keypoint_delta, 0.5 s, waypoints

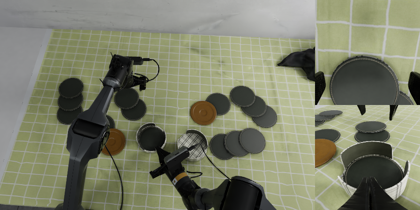R 12 886 238, -51 32 80, 85 2 53, 0. L -113 894 500, -2 99 16, 100 2 0, 98. Camera 931, 1 90 43, 100 -1 0

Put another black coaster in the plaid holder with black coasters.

R505516493504522491503521492 L492517510509499498500503496
